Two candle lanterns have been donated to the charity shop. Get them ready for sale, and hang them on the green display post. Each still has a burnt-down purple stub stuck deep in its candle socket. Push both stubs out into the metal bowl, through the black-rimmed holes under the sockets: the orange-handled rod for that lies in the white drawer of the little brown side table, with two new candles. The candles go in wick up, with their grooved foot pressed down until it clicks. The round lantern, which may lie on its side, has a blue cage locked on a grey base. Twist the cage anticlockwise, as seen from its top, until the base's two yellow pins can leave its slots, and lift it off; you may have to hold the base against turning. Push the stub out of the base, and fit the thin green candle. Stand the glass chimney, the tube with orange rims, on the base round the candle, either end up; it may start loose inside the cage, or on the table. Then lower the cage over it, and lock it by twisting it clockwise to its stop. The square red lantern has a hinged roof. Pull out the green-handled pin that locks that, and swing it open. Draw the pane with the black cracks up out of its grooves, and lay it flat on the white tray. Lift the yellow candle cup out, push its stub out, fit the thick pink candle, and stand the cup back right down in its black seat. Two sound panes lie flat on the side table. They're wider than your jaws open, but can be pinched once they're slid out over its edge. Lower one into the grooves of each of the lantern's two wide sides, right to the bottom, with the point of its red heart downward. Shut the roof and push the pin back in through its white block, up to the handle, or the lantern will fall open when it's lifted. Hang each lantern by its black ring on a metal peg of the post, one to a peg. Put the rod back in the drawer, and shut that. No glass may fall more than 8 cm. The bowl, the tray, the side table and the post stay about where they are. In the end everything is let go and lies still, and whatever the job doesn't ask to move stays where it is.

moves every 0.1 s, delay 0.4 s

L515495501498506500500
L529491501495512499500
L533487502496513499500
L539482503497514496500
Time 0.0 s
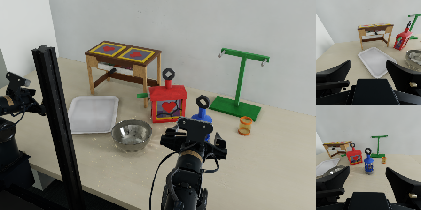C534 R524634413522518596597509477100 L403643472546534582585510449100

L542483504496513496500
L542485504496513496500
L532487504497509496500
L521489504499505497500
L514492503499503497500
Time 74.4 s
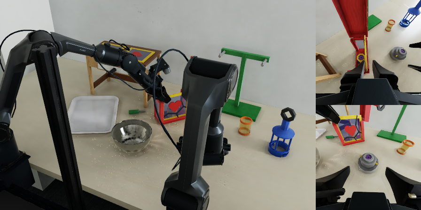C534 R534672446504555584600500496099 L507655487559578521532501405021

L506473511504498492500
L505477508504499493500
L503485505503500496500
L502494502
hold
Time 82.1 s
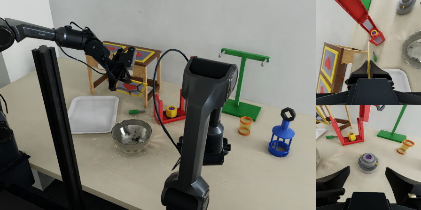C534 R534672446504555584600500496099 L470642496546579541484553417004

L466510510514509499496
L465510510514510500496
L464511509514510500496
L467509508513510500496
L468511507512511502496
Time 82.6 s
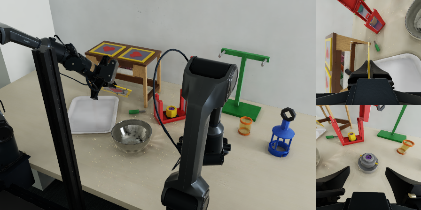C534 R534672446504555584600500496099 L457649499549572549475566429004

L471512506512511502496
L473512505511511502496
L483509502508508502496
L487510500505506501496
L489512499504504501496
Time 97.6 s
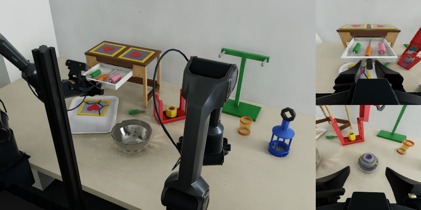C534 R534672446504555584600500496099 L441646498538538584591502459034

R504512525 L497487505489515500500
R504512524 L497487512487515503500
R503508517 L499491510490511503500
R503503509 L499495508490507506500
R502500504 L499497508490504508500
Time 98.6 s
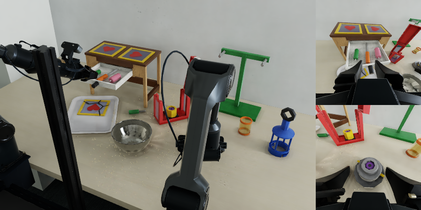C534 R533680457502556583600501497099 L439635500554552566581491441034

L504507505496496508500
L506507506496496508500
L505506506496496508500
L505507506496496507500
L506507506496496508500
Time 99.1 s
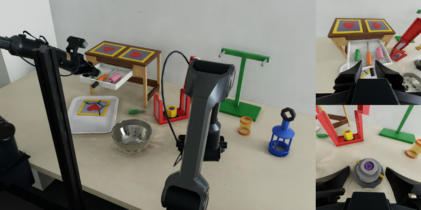C534 R534680458503555583600500496099 L441636503547563561582495442034

L503506504497497506500
L500504503498497504500
L499503502
L499503502
L499503502
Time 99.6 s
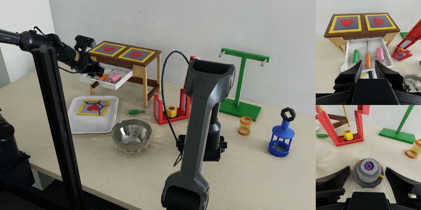C534 R534680458503555583600500496099 L443637505540569560584499445034

L499503502
L499502502
hold
hold
hold
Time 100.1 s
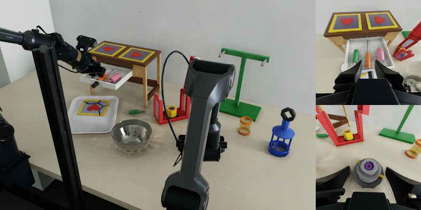C534 R534680458503555583600500496099 L443638505537571560585501447034

hold
R500500500500500500460
R500500500500500500460
R500500500500500500460
R500500500500500500460
R500500500500500500460
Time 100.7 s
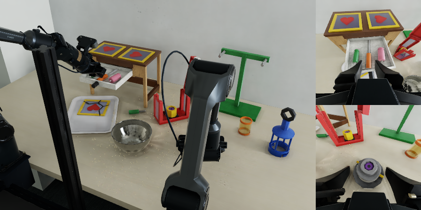C534 R534680458503555583600500496092 L443638505536571560585501447034

R500500500500500500460
R500491500 L502504504
R500484500 L504507507
R499480500 L505509508500501499500
R499479501 L506507508
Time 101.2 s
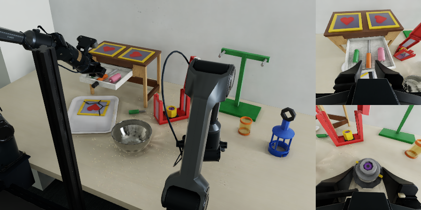C534 R534680458503555583600500496072 L443638505536571560585501447034

R498485501 L505502505
R498490501 L505502505
R498493501 L505503505
R498493502 L506504507
R498493502 L506504507
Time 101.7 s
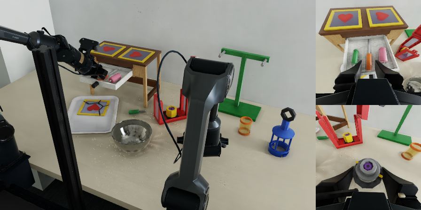C534 R535676457504556583600499495072 L444641507536572559585501447034

R498493502 L506503507
R498495502 L506503506
R499497501 L504501504
L503499503
L503498502
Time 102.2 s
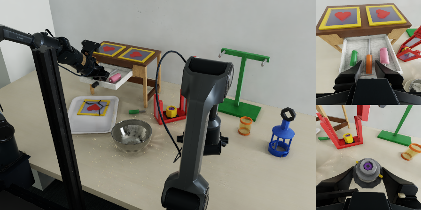C534 R534675457504556583600500495072 L445644509536572559585501447034

L503498501
L502498501
L503497501
L502498501
hold
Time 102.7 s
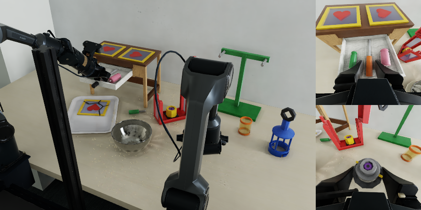C534 R534674458504555583600500496072 L446645510536572559585501447034

hold
hold
hold
L500500500500500500465
L500500500500500500465
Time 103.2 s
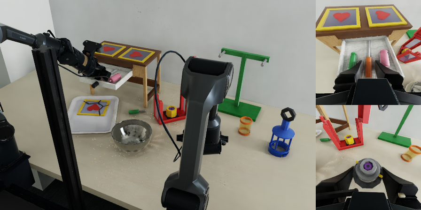C534 R534674458504555583600500496072 L447644510537571560584501446034

L500500500500500500478
L500500500500500500485
L500500500500500500485
L500500500500500500485
R489495503500504507490 L500494500495500504490
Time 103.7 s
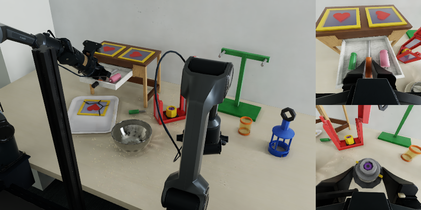C534 R534674458504555583600500496072 L447644510537571560584501446015

R479491506499508514490 L500489501489500508490
R471488507499511519490 L499486499484501511490
R471486507499513521490 L497488495482501512490
R472486507499514522490 L494493488485501509490
R472485508498515522490 L490496483490500506490
R472485507498515523490 L488495479494500504490
R472484507498514523490 L486491477497500502490
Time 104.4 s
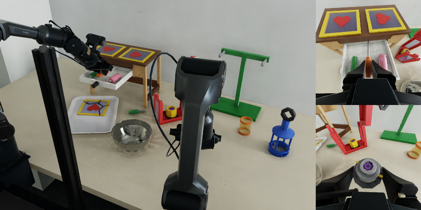C534 R527671459501557582599513489072 L448639512533578553584501446015

R471484506498514523490 L487483479
R470484506498513523490 L489479480
R471484505497513523490 L490484486500500502490
R471484505497512523490 L492489491502500501490
R471484505497512523490 L484496501508499503490
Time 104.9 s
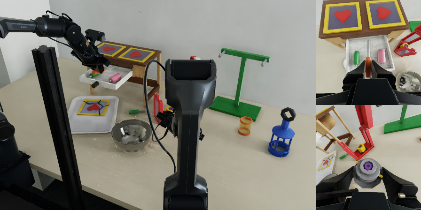C534 R515665462499559581587540471072 L444635508527585545584501446015

R471484505497511523490 L476501508514498505490
R471485504496511523490 L467504515519498506490
R471485504496511523490 L464504520523498505490
R473487504496510521490 L462505522522500505490
R474489503496509520490 L461505522521501504490
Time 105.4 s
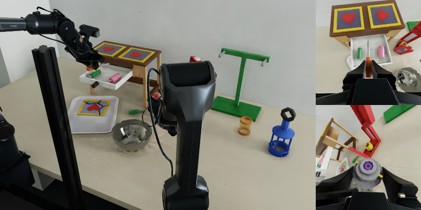C534 R501658464494561579562564455072 L438631505524583550585507448015

R478492502497507516490 L466505519517502504490
R478494502497506515490 L469511515513507504490
R477494502497506515490 L471518512510511505490
R477495502497506516490 L472523510508513505490
R472498501496508518490 L482519505505512505490
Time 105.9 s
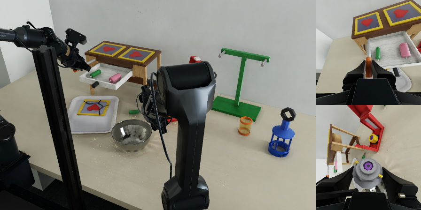C534 R492653465488563577538574445072 L425634513518569570584526452015

R467501500494509520490 L491515502503510504490
R462506499493510521490 L497512499500507503490
R460509499492511522490 L498510498500505502490
R459511497492512521490 L498509498499504502490
R459511497492512520490 L498509498499503502490
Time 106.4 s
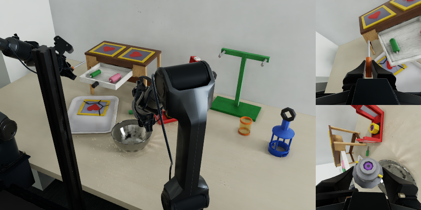C534 R483651465482562576517578440072 L413641518524561575577536447015

R473508499495509514490 L499510497499503502490
R488505501497506507490 L498510497499503502490
R497502502499503502490 L500521496499510504490
R500501503 L502532495499517506490
R500501502 L508537491500522506490
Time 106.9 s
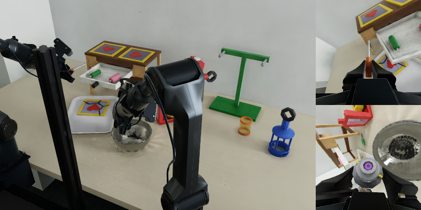C534 R466654464474564572486572432072 L413643518528561575573537443015

R499502502 L513536486501524505490
R499501502 L518528480503524504490
L520523476503524503490
L521515472504524501490
L520511468504524500490
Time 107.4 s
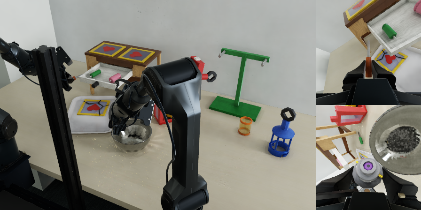C534 R465654464474564572480570431072 L414653517539563567556541428015

L520506464504525500490
L520504461504525499490
L519501459504525499490
L519499457505525498490
L517497456506525498490
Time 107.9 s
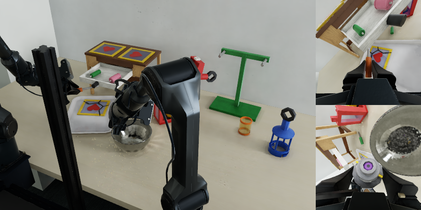C534 R464654464475564572480570431072 L421658508557560556532547418015

L516496456506525498490
L515495455506525498490
L514496456506523498490
L510497466504517499490
L509498471503514499490
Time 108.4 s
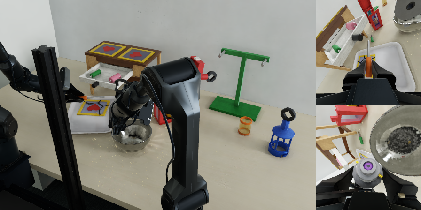C534 R464654464475564572480570431072 L429658492576555536502553415015

L508498474503512499490
L508499475502511499490
L508499476502510499490
L506500482501507500490
L507500485500505500490
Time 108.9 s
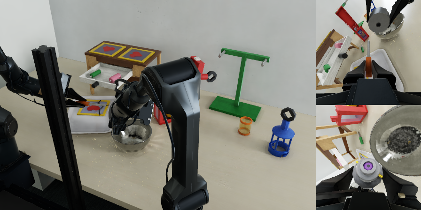C534 R464654464475564572480570431072 L433656481583552522485558420015

L508500487500504500490
L508500488
L507500490
L507501492
L505502494
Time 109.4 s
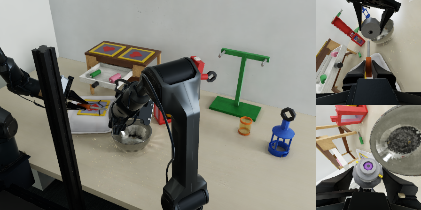C534 R464654464475564572480570431072 L436655475585550515477561424015

L502503496
L500503497
L499503497
L499503496
L499503496
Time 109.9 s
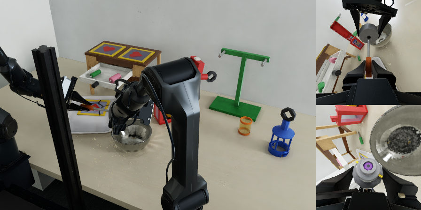C534 R464654464475564572480570431072 L439654473586549512475562425015

L499503497
L499502499
hold
hold
hold
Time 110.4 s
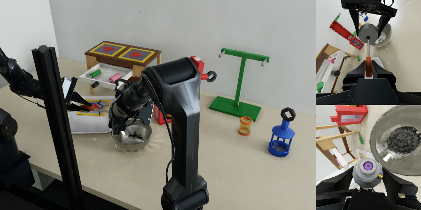C534 R464654464475564572480570431072 L439655472586550513475561425015

L503499499500501499490
L506498498500501498490
L508497497499502497490
L508497497499502497490
L506498498
L504498499
L503498499
L503498499
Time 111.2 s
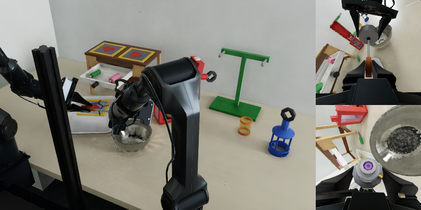C534 R464654464475564572480570431072 L440655472586549513477560424015

L503498499
L503498499
L502498500
L502499501
L501499501
hold
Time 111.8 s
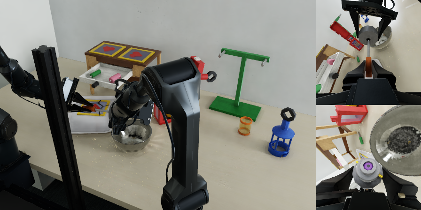C534 R464654464475564572480570431072 L441655471587549512477560423015

hold
hold
L501499500
L503499499
L504499499
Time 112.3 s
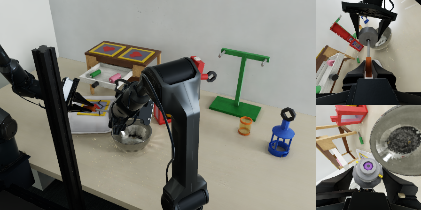C534 R464654464475564572480570431072 L441655471587548511476560424015

L504500499500499501490
L504500499
L505500498
R498500498 L503499498
R497500498 L502499498
R497500498 L502498498
R497499498 L502498498
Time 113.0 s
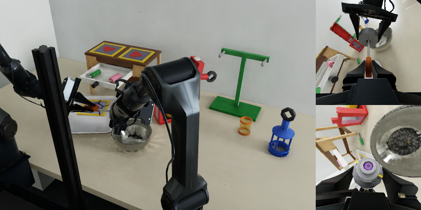C534 R465655464476564573480570432072 L443654471587548511477560424015

R498500499 L501498498
R501500500
R503500501
R503500501
R503501500
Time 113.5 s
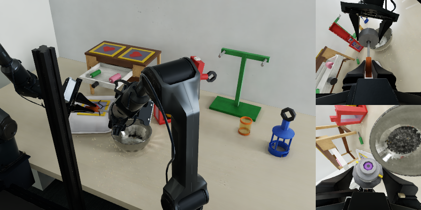C534 R464655464475564572481570431072 L443655470587549511476560424015

R503501500
R502501500
R502501500
R502501500
R502501500
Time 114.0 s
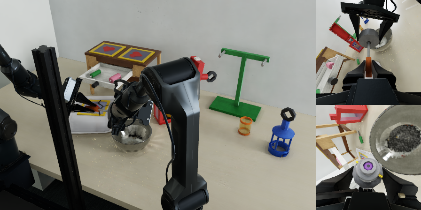C534 R464654464474564572481570431072 L444654470587548511476560424015

R502501500 L507499496
R502501500 L514499493500499500490
L519498491
L520497490
L520497490
L521497489
L515497492
R498498501 L509497495
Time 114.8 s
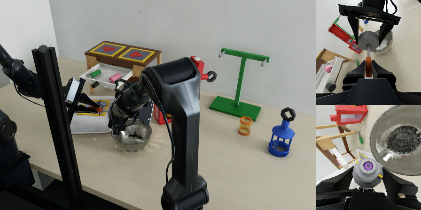C534 R464654464474564572480570431072 L447654468586549512476560423015

R498498501 L505497497
R499498501 L504498498
R499498501 L492499502
R499498502 L481500507502501500490
L483500505
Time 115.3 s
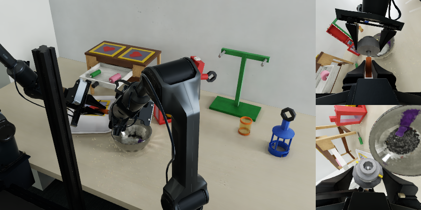C534 R464655464475565572481570431072 L452654466586550513477559422015

L481502503
L480504504
L479504504
L486503501
R501502499 L489503499
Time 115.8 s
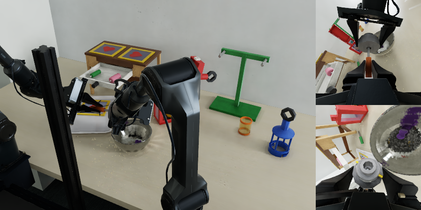C534 R464654464474564572480570431072 L449653468586549513477561425015

R501502499 L489504499
R501502499 L489503500
L490503499
L490504499497500500490
L490506500497500501490
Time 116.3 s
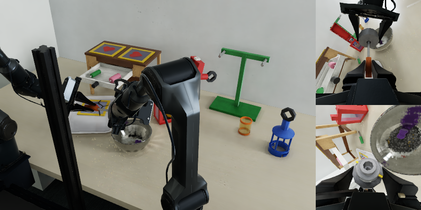C534 R464654464474564573480570431072 L443653470586549514476562425015

L490506500497500501490
L493506499497500501490
L495506499497499501490
L497506498497499501490
L498506498497499501490
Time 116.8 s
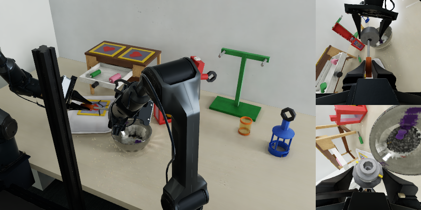C534 R464655464474564572480570431072 L439653472587548513477562425015

L498506498497499501490
L498506498497499501490
L498505498
L498504499
L499503499
L499502500
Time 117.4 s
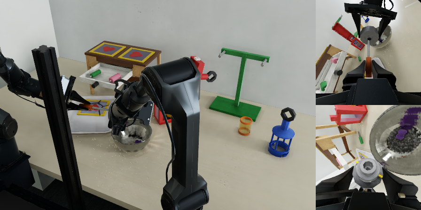C534 R464654464474564572480570431072 L438653472587548513477562425015

hold
hold
hold
R514497505502498495490
R528494509504496490490
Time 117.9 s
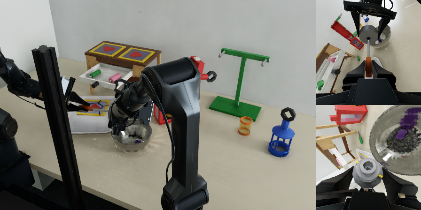C534 R464654464474564572480570431072 L438654471586549513477560423015

R534493510505495488490
R536492508506493485490
R536492507506492484490
R530493505504493486490
R532495504504493484490
R535497503504493482490
R527498502503494486490
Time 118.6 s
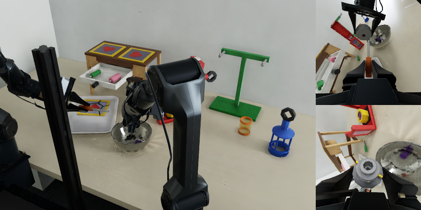C534 R477654468481563575493575435072 L438654471586549513477560423015

R528500502503493484490
R531501503504493482490
R536505503504492479490
R538506503505491477490
R535508502504490476490
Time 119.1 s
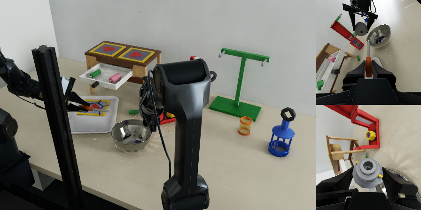C534 R492654470490563577516577438072 L438654471586549513477560423015

R533510501504490476490
R531511500503489477490
R531511500503489477490
R530511499503488477490
R530511499503487477490
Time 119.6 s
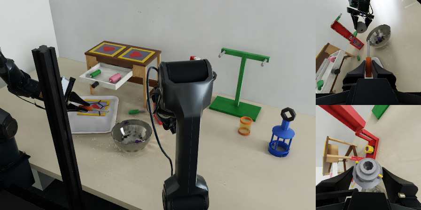C534 R505658470498562578541572444072 L438654471586549513477560423015

R529511498503486478490
R528511498502486478490
R528510497502486478490
R528510497502485478490
R529509496502485479490
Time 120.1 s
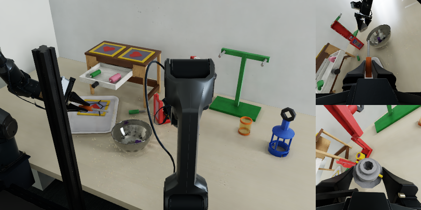C534 R519664469504560580568557454072 L438654471586549513477560423015

R528509495502485479490
R528508494501485479490
R529508494501485479490
R529508494501485479490
R526507495502486481490
